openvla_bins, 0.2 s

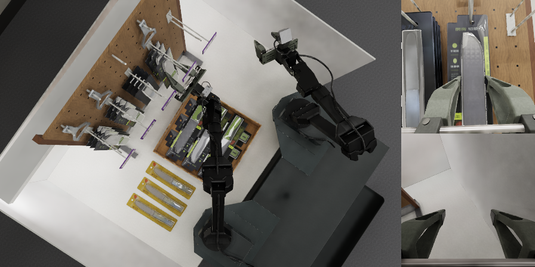R 247 -362 1184, -41 -69 60, 89 -44 11, 68. L -102 -226 1095, -71 -54 -45, 58 -81 6, 38. Camera 1436, 0 -5 -100

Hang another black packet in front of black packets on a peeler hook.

128 128 128 128 128 128 255 125 126 129 129 128 128 0
